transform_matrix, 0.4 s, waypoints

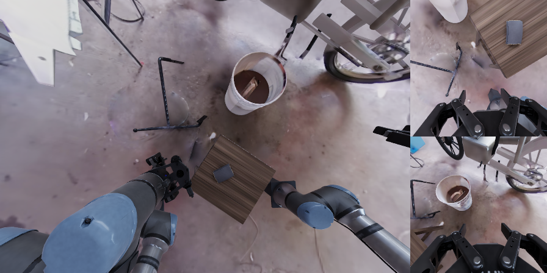R 378 -483 607, 46 -1 -89, -1 -100 0, 88. L 259 208 499, 0 0 -100, -92 -39 0, 88. Camera 364 79 941, 4 -2 -100, -4 -100 2
right matrix: 0.887 -0.012 0.462 0.378 -0.009 -1.000 -0.010 -0.483 0.462 0.004 -0.887 0.607; gripper: 0.088
left matrix: 0.395 -0.919 0.002 0.259 -0.919 -0.395 -0.002 0.208 0.002 -0.001 -1.000 0.499; gripper: 0.088

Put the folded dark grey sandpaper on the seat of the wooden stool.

left matrix: 0.396 -0.918 -0.002 0.259 -0.918 -0.396 -0.006 0.211 0.005 0.004 -1.000 0.498; gripper: 0.087
